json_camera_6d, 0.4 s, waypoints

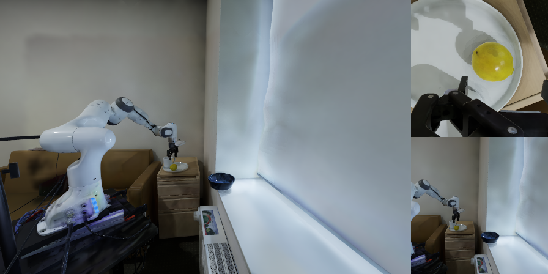R -315 212 1284, -2 99 16, -38 14 -92, 88. Camera 702, 2 -99 -13
{"arm": {"position": [-0.315, 0.212, 1.284], "rotation": [0.926, 0.077, -0.371, -0.378, 0.137, -0.916], "gripper": 0.088}}

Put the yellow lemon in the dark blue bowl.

{"arm": {"position": [-0.309, 0.216, 1.292], "rotation": [0.935, 0.068, -0.349, -0.355, 0.117, -0.928], "gripper": 0.088}}
